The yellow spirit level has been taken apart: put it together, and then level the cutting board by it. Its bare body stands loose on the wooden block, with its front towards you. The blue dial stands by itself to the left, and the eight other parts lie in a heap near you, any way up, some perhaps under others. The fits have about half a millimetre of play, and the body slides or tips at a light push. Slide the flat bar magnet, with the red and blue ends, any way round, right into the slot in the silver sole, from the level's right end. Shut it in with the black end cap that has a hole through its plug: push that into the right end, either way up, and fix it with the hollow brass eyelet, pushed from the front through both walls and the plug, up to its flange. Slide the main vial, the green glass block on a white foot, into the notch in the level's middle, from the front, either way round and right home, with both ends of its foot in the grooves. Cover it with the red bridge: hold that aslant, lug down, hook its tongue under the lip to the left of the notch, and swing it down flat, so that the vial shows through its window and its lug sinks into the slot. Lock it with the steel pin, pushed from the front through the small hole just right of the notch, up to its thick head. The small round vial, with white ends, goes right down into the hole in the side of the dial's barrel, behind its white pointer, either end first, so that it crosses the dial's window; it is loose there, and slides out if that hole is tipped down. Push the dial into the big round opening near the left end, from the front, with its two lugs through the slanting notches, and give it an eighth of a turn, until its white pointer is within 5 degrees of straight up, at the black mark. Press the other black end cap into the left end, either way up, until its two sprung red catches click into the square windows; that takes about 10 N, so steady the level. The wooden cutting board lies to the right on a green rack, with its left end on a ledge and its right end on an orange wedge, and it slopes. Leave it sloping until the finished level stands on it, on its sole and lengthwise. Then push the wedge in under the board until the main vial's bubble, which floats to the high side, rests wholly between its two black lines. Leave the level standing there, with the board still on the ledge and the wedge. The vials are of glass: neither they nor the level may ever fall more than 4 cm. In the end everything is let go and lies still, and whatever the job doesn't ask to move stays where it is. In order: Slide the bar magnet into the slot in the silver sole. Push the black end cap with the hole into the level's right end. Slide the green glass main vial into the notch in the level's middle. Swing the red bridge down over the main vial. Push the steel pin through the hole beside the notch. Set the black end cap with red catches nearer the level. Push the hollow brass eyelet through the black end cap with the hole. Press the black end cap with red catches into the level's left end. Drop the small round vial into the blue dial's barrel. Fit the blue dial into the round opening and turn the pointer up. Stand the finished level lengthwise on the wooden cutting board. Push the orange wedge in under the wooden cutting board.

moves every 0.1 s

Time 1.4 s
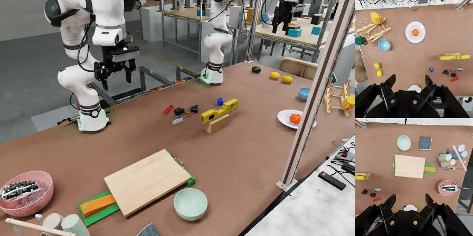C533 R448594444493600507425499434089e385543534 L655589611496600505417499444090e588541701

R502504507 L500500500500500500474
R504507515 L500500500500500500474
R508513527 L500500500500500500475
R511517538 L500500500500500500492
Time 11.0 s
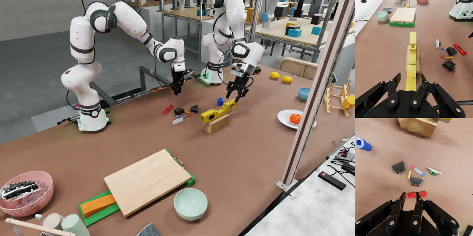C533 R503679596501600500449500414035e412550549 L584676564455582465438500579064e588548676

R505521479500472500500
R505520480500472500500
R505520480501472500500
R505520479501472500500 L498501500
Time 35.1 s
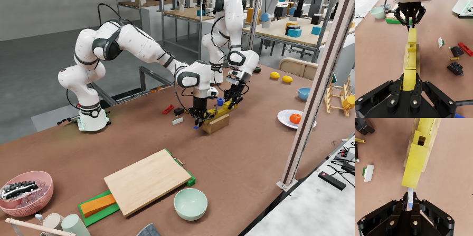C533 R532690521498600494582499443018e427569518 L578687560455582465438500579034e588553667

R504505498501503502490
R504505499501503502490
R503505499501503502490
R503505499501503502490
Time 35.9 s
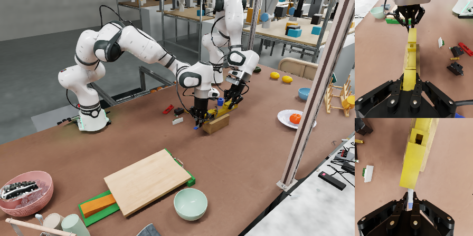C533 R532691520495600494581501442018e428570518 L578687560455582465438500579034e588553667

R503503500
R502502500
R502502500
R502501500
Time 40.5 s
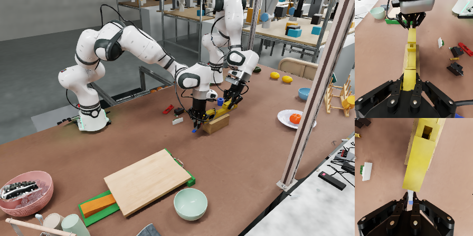C533 R530693520494599491582499443018e429570519 L577686560455582465439500579034e588553667

hold
R498502500
R498502500
R499502500
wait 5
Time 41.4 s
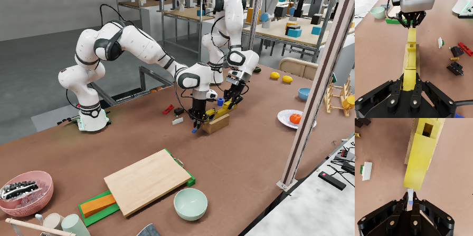C533 R529693520494599491582499443018e428569519 L577687560455582465438500579034e588553667

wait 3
R498501500
R496501498
R489504492502500500490
R483506486503500499490
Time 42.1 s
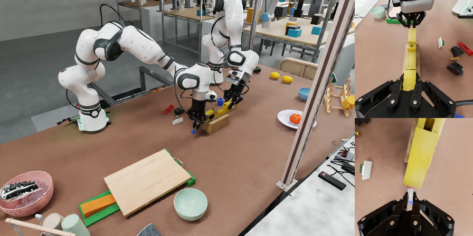C533 R528694519493599491582500442018e428569518 L578687560455582465438500579034e588553667

R476511480506499496490
R472514476508498494490
R470516478508498494490
R471516482507498495490
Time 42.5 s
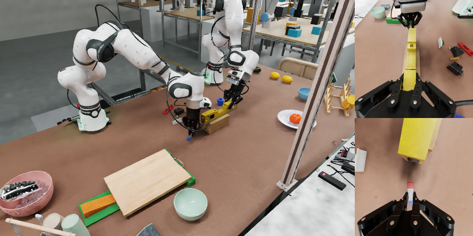C533 R520701510497600497581500442018e424569513 L578687560455582465438500579034e588553667

R480509492504498496490
R487509499503498497490
R493508502501497498490
R496506501501497498490
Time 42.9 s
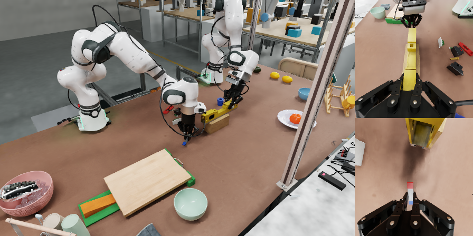C533 R515706509499600500581501441018e421569510 L578687560455582465438500579034e588553667

R498508499500497498490
R500510497500497498490
R501508498500497498490
R503509499500497498490
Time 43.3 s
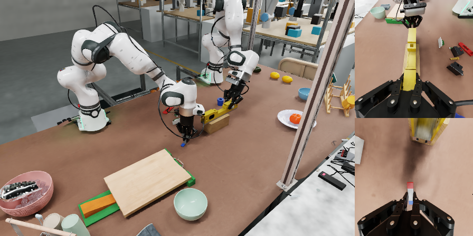C533 R514708508499600500581501441018e421569510 L578687560455582465438500579034e588553667

R505510500500497498490
R505509500500497498490
R506510500499497498490
R506510500499496498490
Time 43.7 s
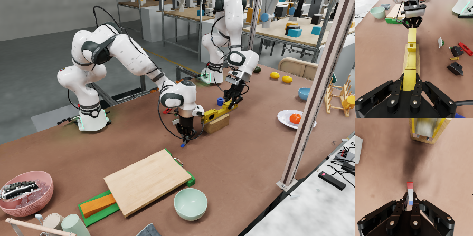C533 R513709508499600501581502441018e422569509 L578687560455582465438500579034e588553667

R506511500499496499490
R506512499499497498490
R506511499499497498490
R506511499500497498490
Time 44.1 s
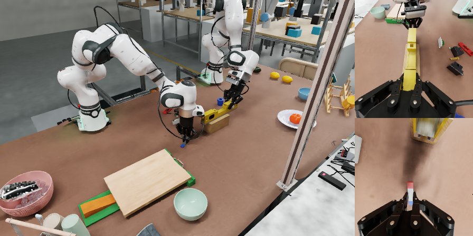C533 R514710509499600500581501442018e422570510 L578687560455582465438500579034e588553667

R506510499
R506510499
R506510499
R505509499
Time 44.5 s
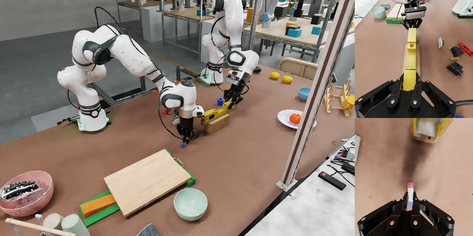C533 R514711509500600500582500442018e423570509 L578687560455582465438500579034e588553667

R504507499
R504504499
R503501499
R503499499
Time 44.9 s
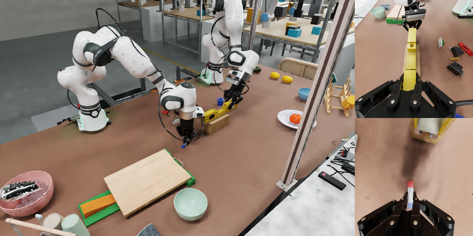C533 R515712508500600500583500444018e423571509 L578687560455582465438500579034e588553667

R502499499
hold
hold
hold
hold
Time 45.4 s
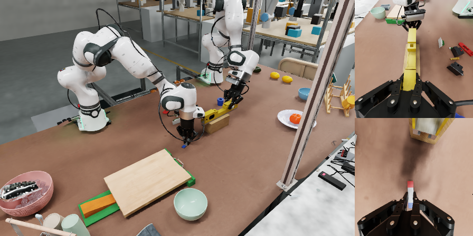C533 R515712508501600501583500444018e424572509 L578686560455582465438500579034e588553667

R499499501499501501514
R499499501499501501514
R499499501499501501514
R499498501500501501508
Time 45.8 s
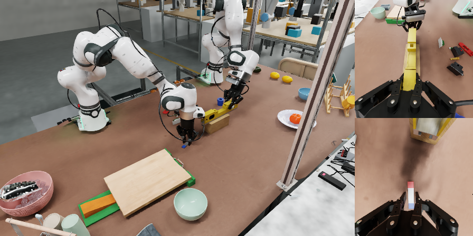C533 R515713508500600500583500444032e424572509 L578686560455582465438500579034e588553667

R499498500
R499497499
R499497499
R499498500
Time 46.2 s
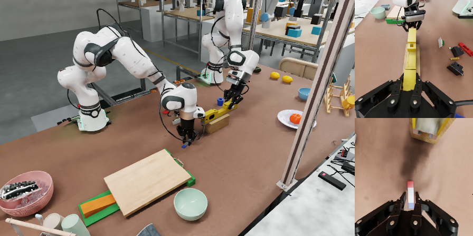C533 R515713508500600500583500444032e424572509 L578686560455582465438500579034e588553667

R499498501
R499498501
R499498501
R499498501
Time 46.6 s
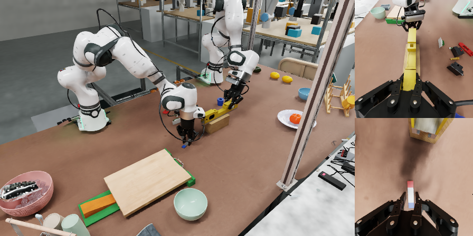C533 R515713508500600500582500443032e424572509 L578686560455582465438500579034e588553667

R499498501
R499498501
R499498501
R499498501
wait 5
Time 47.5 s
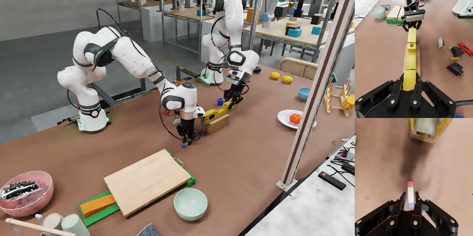C533 R515712508500600500582500443032e424572509 L578686560455582465438500579034e588553667

hold
hold
R499499501500500500468
R499499501500500500468
R499500500500500500468
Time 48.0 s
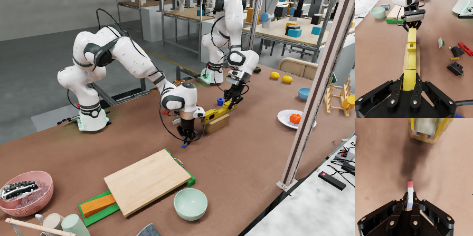C533 R515712508500600500582500443018e424572509 L578686560455582465438500579034e588553667

R499500500500500500482
R499500500500500500482
R499500500500500500482
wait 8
R500499499
R500498499
R502493501499499500490
R504487502
R510476507498498501490
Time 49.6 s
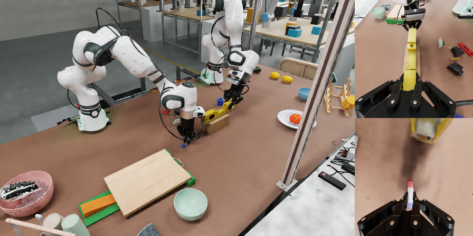C533 R515711509500600500582500443018e423571510 L578686560455582465438500579034e588553667

R515467513497496502490
R522460517496495503490
R527457519495495503490
R530461520496496503490
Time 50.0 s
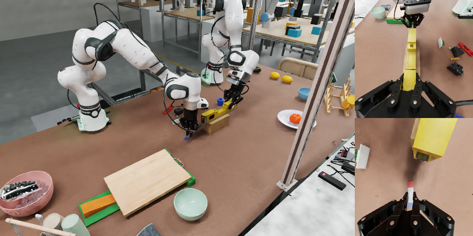C533 R519700513497600496584500445018e423567514 L578686560455582465438500579034e588553667

R531468519497496502490
R526479514498498502490
R521489509
R517496505
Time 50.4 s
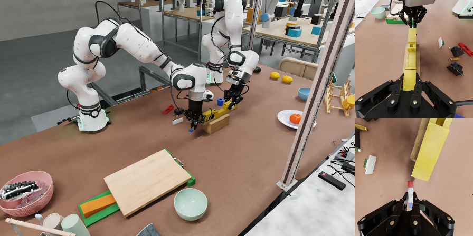C533 R525692518496600493585500448018e425566519 L578686560455582465438500579034e588553667

R516499504
R515501503
R515503504
R515504505
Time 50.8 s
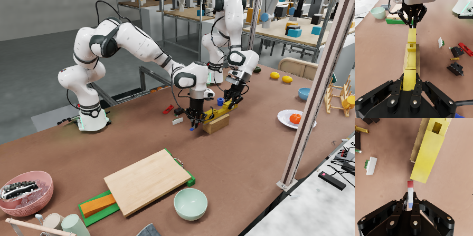C533 R526691519496600493586500448018e425566519 L578686560455582465438500579034e588553667

R514505504
R513506503
R513507501
R512507501
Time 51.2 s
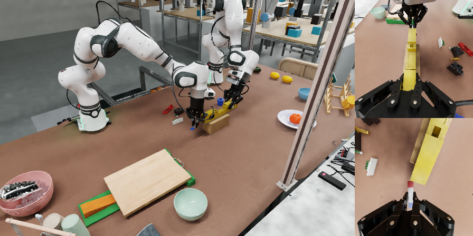C533 R527691520495600493586500449018e426567519 L578686560455582465438500579034e588553667

R512507500
R510505500
R506502498
R503499498
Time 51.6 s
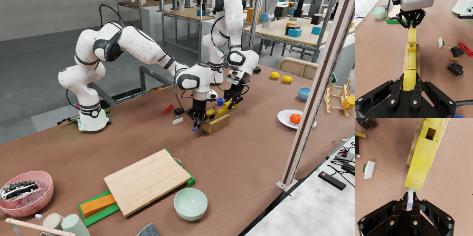C533 R530693520495600495585502447018e428570518 L578686560455582465438500579034e588553667

R500497497
R498497498
R497497498
R497498498
R497498498
R497498498
R497498498
R497498498
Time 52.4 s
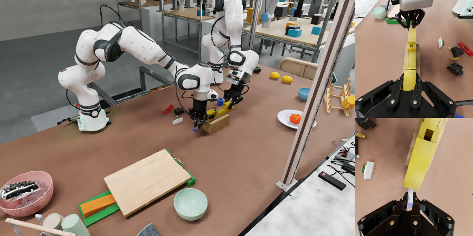C533 R530693520495600495585502447018e428570518 L578686560455582465438500579034e588553667

R497498498
R497498499
R497499499
R498500500
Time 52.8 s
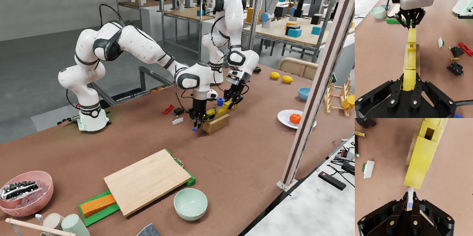C533 R530692520495600494585501447018e428569518 L578686560455582465438500579034e588553667

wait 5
R502501500
R502501501
R504502501501500499490
R505502502
R507502504
R508503505
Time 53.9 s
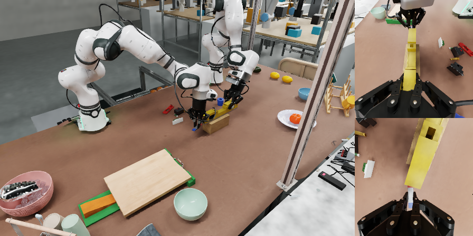C533 R529692520495600494585501447018e428569519 L578686560455582465438500579034e588553667

R509503506
R511503506
R511503504
R511503503
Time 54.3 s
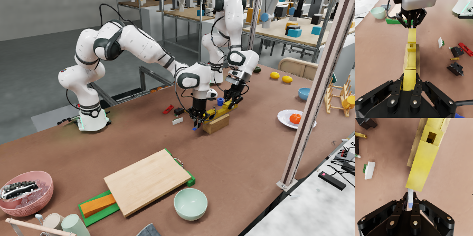C533 R530692521495600493585501448018e428569519 L578686560455582465438500579034e588553667

R509503502
R509504501
R508503501
R508503501
R507502501
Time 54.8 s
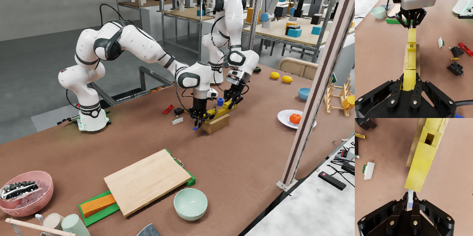C533 R531692521496600493585500447018e428569519 L578686560455582465438500579034e588553667

R507501502
R505500502
R502499501
R501499501
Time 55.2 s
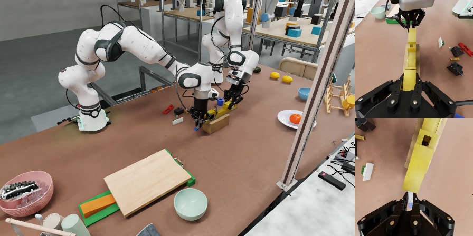C533 R532692521496600494585500447018e429570519 L578686560455582465438500579034e588553667

R501499502
R501499502
R501499502
R501499502
R501499502
R501499502
hold
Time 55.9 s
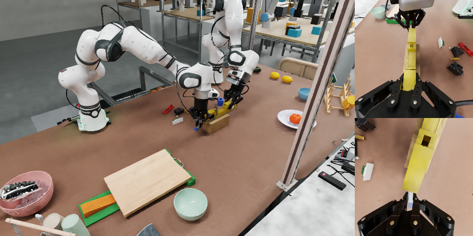C533 R532692521495600494585501447018e429570519 L578686560455582465438500579034e588553667

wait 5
R501499501
R501499500501501499490
R502499499501503499490
R502499498501505499490
R502500499502508499490
R501500499502510499490
R500500500502511499490
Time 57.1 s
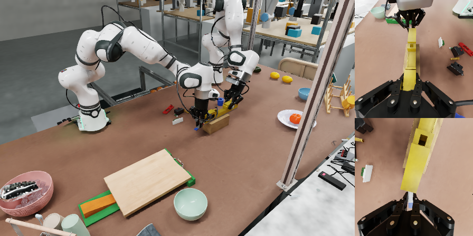C533 R533692521496600494583500444018e429571519 L578687560455582465438500579034e588553667

R499500502502511498490
R499500502503511498490
R498500503503511498490 L498500500
R498501503503512498490 L498500500
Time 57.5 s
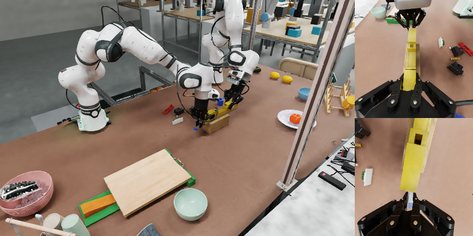C533 R532692522495600496578501438018e429571519 L578687560455582465438500578034e588553667

R498501503503512497490 L498500500
R498501504502512497490 L497500500
R498501505502511496490 L497500500
R499501505502511496490 L497500500
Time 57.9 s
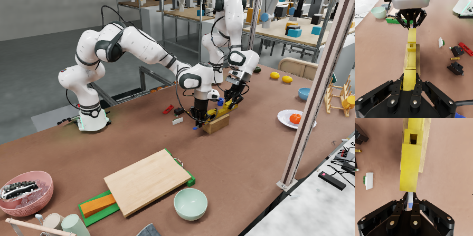C533 R532692522495600497573502431018e429571519 L578687560455582465438500578034e588553667

R499501506502511496490 L497500500
R500501507503511495490 L497500500
R501501508503511495490 L497500500
R502501509503509495490 L497500500
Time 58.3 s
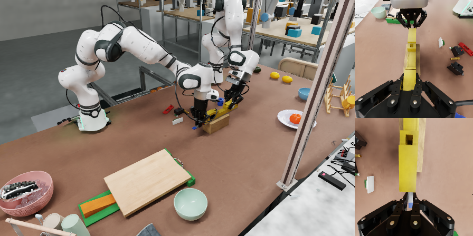C533 R532693523495600499567502426018e429570519 L578687560455582465438500578034e588553667

R504501511502508495490 L497500500
R505501511502507495490 L498500500
R506501512502506495490 L498500500
R506501511502505495490 L498500500
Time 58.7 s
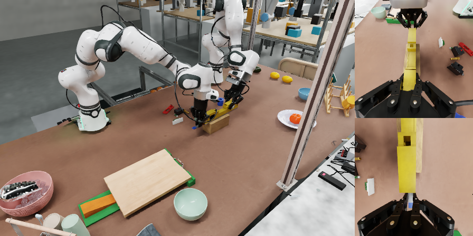C533 R532693524496600499565502424018e429570519 L578687560456582465438500578034e588553667

R505501510502504495490 L498500500
R505501510502504496490 L498500500
R504501509502504496490 L498500500
R503500507501504497490
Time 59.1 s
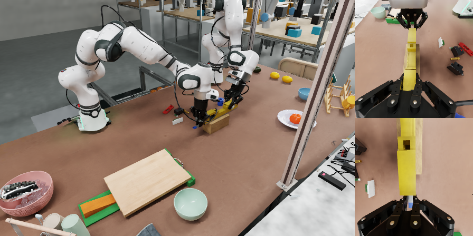C533 R533693525498600501564502423018e429570519 L577687560455582465438500579034e588553667

R502500505501503497490
hold
R497499496 L505500499
R497499496 L505500499
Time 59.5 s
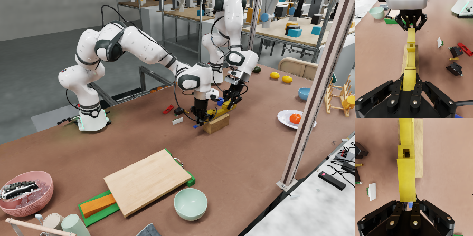C533 R534693527500600502563502422018e429570519 L576687561455582465439500579034e588553667

R497499495 L505500499
R497499495 L505500499
R497499495 L505500499
R497499495 L505500499
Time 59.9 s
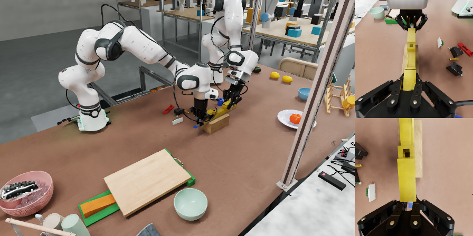C533 R534693527501600502562501422018e429570520 L576687561455582465439500579034e588553667

R497499495 L505500499
R496499496 L505500499
R496499497 L504500500
R496499498 L504500500
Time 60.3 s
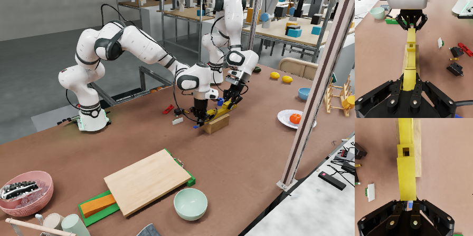C533 R534693526501600501562500421018e429569520 L577686560455582465439500579034e588553667

R496499499 L503501500
R496499499 L503501500
R496500499 L503501500
R496500499 L503501500
R496500499 L503501501
R497500499 L503501500
R497500499 L503501500
L502501500
R500500504
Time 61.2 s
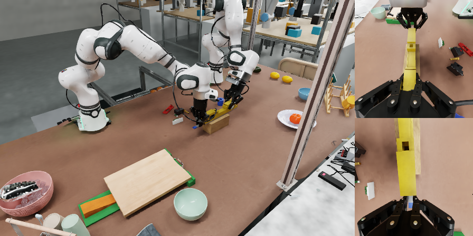C533 R533693525500600500561500421018e428569520 L578686560455582465438500579034e588553667

R501501505
R501501505
R502500505
R502500504
R502500504
R502500503
R502500503
R502500503
R502500502500499500517
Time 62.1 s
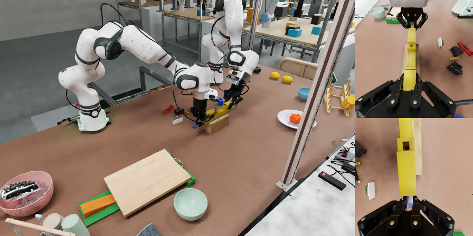C533 R533693526500600501562501421018e428569520 L578687561455582465439500579034e588553667

R501500500500500500517
R500501498500500500517
R499502496500500500511
R497503492
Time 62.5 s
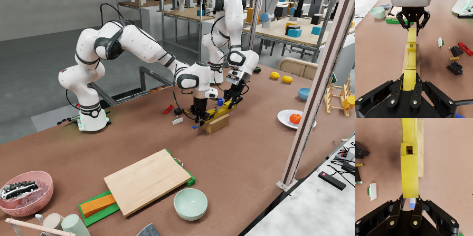C533 R533692528500600501563501422035e428569520 L578687561455582465439500579034e588553667

R496504490
R491505485502501497500
R487506482505501494500
R479508475509500488500
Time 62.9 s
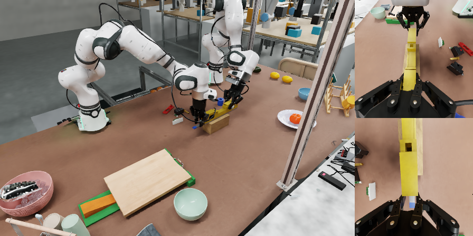C533 R532693526503600504562501422035e426568518 L578687560455582465438500579034e588553667

R471509470512500485500
R464509467513500483500
R461509467513500483500
R466507472511500485500
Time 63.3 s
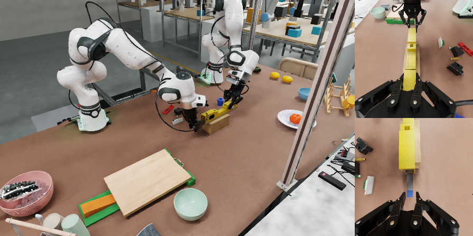C533 R525696519518597516562501422035e417565510 L577686560455582465438500579034e588553667

R472506477509500487500
R486503482506500491500
R499502486504501494500
R510501488503501496500
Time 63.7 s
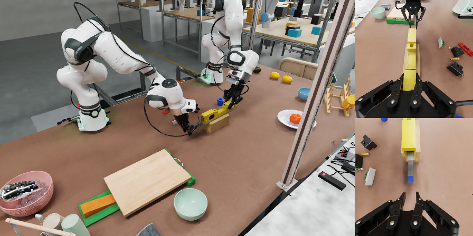C533 R517697512526594522563500422035e408564503 L577686560455582465438500579034e588553667

R517501488502501496500
R518502489502500496500
R517503490503500497500
R518504494503500497500
